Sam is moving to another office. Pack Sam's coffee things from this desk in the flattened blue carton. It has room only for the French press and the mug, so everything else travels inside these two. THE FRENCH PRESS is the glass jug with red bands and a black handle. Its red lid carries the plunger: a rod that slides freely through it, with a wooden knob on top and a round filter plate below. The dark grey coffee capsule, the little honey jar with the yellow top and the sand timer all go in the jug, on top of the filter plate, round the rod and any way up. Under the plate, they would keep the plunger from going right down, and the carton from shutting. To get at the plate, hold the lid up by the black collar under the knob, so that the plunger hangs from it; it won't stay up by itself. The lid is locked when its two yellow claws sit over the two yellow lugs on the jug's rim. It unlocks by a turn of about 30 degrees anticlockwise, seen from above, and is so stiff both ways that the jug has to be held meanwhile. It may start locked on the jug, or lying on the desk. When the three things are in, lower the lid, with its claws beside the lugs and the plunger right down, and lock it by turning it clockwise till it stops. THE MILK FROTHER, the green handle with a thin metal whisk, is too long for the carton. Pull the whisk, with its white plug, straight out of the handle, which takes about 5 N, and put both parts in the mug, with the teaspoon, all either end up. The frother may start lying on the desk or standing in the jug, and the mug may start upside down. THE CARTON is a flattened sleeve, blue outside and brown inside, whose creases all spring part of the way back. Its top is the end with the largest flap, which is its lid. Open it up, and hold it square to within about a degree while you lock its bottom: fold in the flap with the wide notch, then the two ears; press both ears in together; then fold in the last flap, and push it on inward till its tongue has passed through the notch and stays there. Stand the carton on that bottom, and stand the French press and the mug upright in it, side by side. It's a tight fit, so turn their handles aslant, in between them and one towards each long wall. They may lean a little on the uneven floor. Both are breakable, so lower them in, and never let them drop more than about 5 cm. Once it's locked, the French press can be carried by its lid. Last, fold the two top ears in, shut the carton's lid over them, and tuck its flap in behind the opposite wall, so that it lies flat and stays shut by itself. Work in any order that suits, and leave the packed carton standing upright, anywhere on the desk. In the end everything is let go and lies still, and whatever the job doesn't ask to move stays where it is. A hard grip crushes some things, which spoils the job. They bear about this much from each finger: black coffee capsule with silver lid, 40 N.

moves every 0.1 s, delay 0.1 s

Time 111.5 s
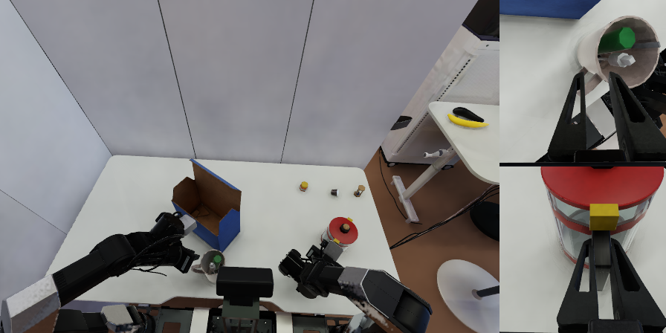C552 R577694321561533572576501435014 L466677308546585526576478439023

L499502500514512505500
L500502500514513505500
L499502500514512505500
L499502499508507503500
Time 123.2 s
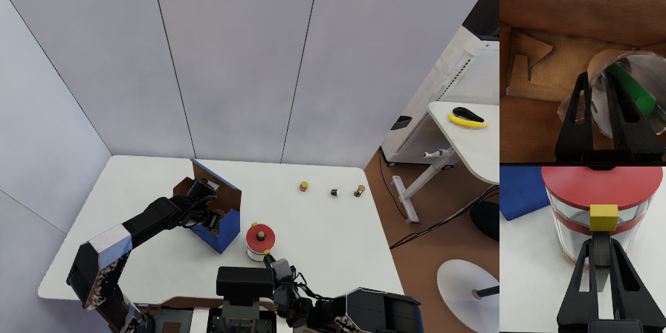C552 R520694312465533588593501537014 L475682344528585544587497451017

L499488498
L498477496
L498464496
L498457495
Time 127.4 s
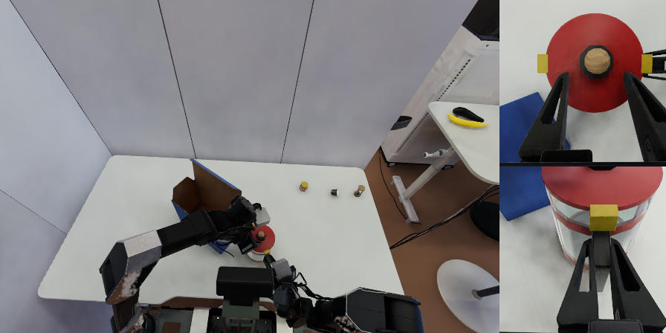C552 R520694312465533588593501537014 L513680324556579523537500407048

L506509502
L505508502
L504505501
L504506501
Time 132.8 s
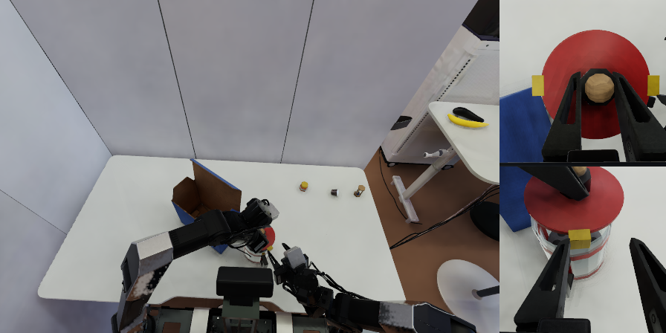C552 R526680315456534583589500546051 L517677326546582533555502417028

R534501546500509497500 L500474495501512495490
R539506549500512496500 L499476488499514496490
R544512551499514494500 L498476483498515497490
R545517551498513494500 L501474481498515496471
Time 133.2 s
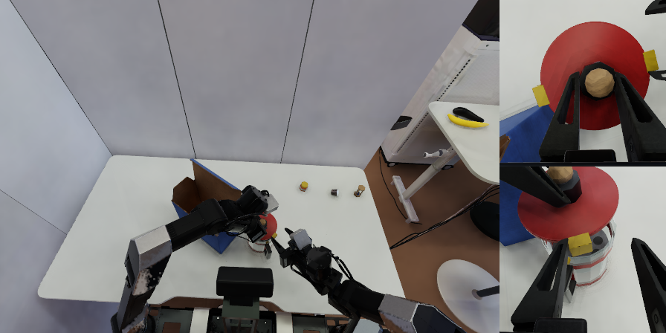C552 R531677326452533581586500550053 L516673330550582530546504411029

R539518547496508494500 L508469484499515493472
R537521544495506494500 L506468487500514493475
R533518539495503496500 L502474499502510495495
R532519537494502497500 L501478502502509496500
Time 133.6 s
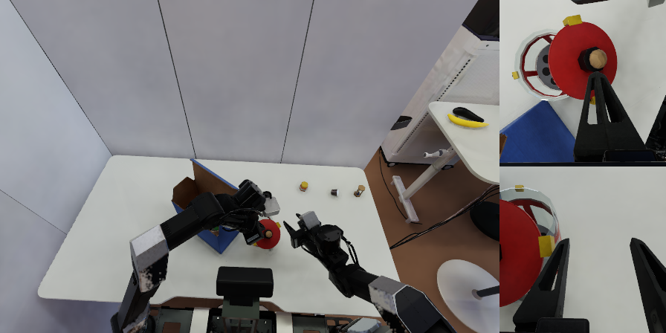C552 R542682341457538582588497548052 L517668324555582516527500404000

R500500500500500500500 L500500500500500500500
R500500500500500500500 L500500500500500500500
R495498497500495500500 L498495496
R506500505 L502485500502501495500
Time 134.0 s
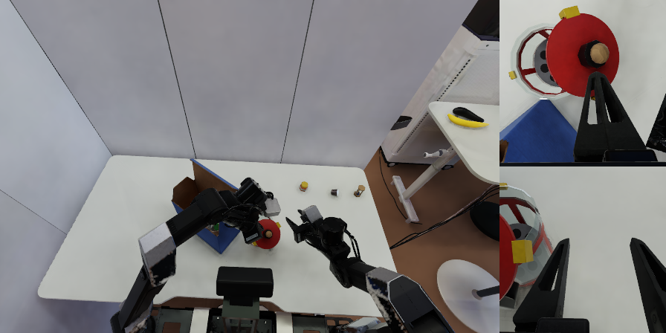C552 R543683344454538580586497551052 L516670324552585511523499403000

R505503502 L501485500502500495500
R503503501 L500485499502500496500
R503503501 L500485499502500496500
R503504501 L501486500502500496500
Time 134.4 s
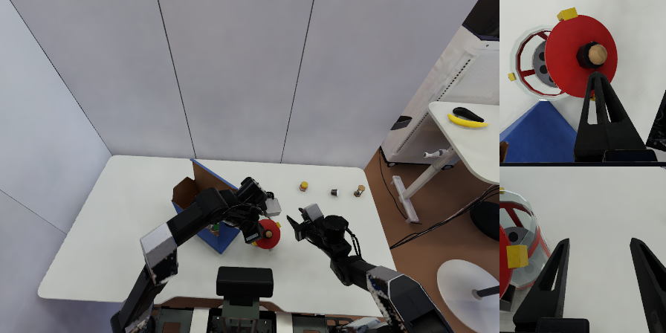C552 R544682345454538580586497550052 L517670324553584511522499403000

R503503501 L501490500502500497500
R502502500 L500494499
L500496499
hold
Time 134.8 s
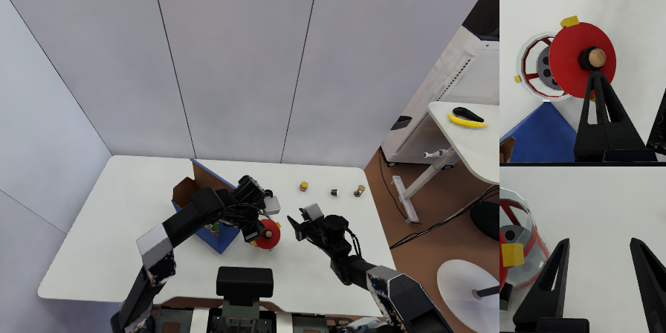C552 R544683345455539580587497550052 L517667324555582513522500403000

hold
hold
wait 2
R503489490500500502500 L488495497501503499540
R506479479499500503500 L477489493503505498540
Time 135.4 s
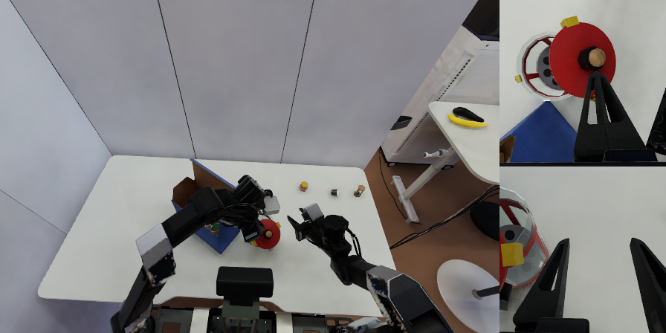C552 R545683345455540580587497550052 L516667324556582512521500402005

R507470476501500504500 L472484493504504497537
R498472472503499502500 L471487495502504495517
R490479467503498500500 L470494497500503494505
R484484464502496499500 L470498499500501495500
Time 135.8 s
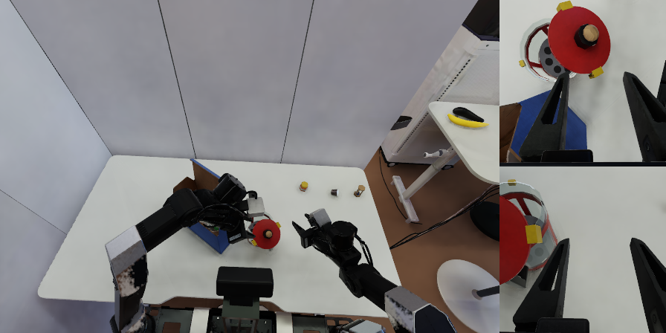C552 R547678336457542580588499548052 L507662322561579510514502401047

R479486463502495498500 L482499499
R477488463502495498500 L493499500
R475489465502494498500
R480492474501494499500
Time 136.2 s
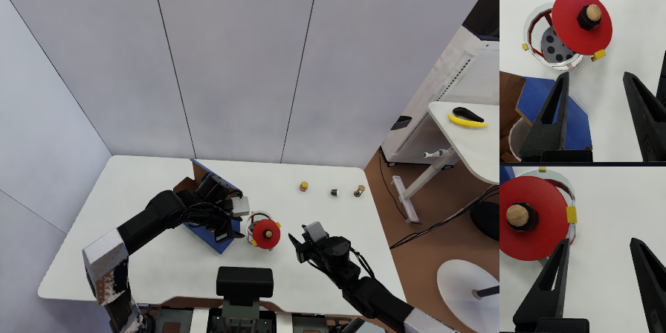C552 R541675325459544580587494548052 L500661322564576510514501401047

R479497482501493500500
R481503489501495499500
R482505492500496498500
R484507493499497498500
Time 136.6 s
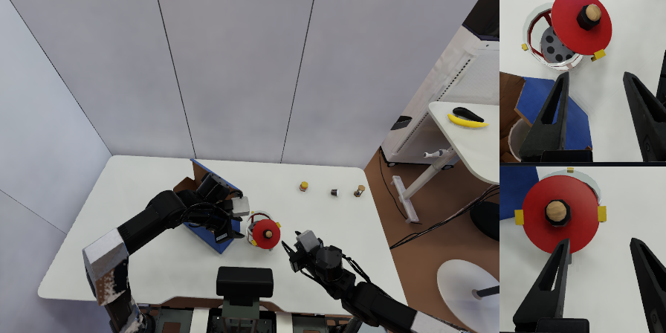C552 R536673320456543579585491552052 L500661322564576510514501401047

R486506494499497498500
R488505495500497499500
R489504496500498499500
R490503496
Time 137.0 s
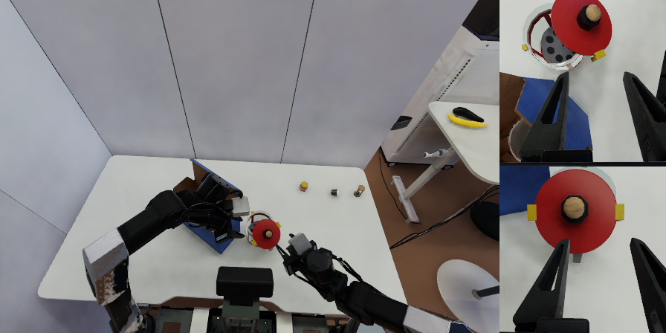C552 R531676318455545577583489555052 L500661322564576510514501401047

R490504496499498499500
R491504496
R494502498
R496501498
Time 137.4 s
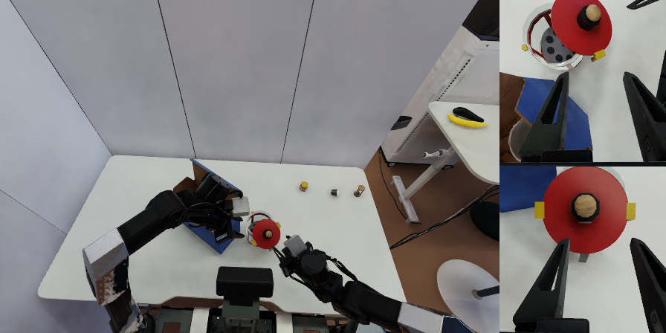C552 R529677318455546577582488556052 L501661322564576510514501401047

R498499499
R498499499
R498499499
R498499499
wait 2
